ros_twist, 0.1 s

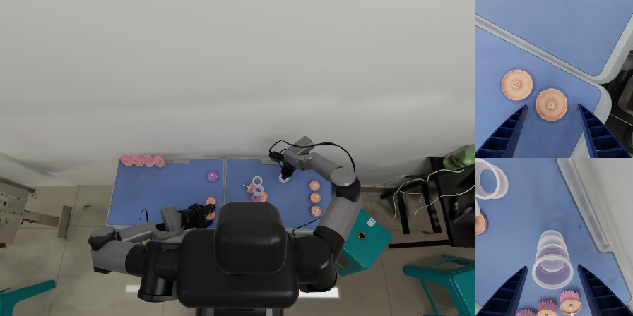R 419 -258 104, 0 0 -100, 85 -53 0, 65. L 215 152 50, 24 -44 -87, -88 -47 0, 65. Camera 19 -4 1364, 36 0 -93, -1 -100 -1

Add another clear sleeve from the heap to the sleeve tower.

right_twist: {linear: {x: 0.005, y: 0.012, z: 0.018}, angular: {x: 0.00, y: 0.00, z: 0.00}}
right_gripper: {position: 0.066}
left_twist: {linear: {x: 0.000, y: 0.000, z: 0.000}, angular: {x: 0.00, y: 0.00, z: 0.00}}
left_gripper: {position: 0.065}
